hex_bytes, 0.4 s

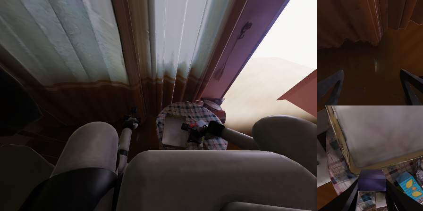R 228 613 272, -23 97 10, 43 1 90, 38. L -221 644 464, -14 69 71, 97 22 -3, 89. Base. Camera 722, 0 72 70, 100 0 0

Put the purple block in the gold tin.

A767458A084380E681A32800800800800800800009800800800
